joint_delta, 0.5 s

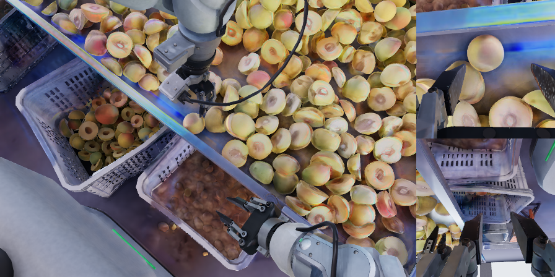R joints -59 -32 14 134 -112 0 45, 247 -138 516, -1 68 -73, -100 0 1, 31. L joints 119 67 -80 -98 -25 -38 66, 383 68 468, -20 0 -98, 7 100 -2, 68. Camera 169 -163 1160, 24 20 -95, 63 -78 -1

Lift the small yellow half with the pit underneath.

R519502480486507481524499 L530530479524508494514499
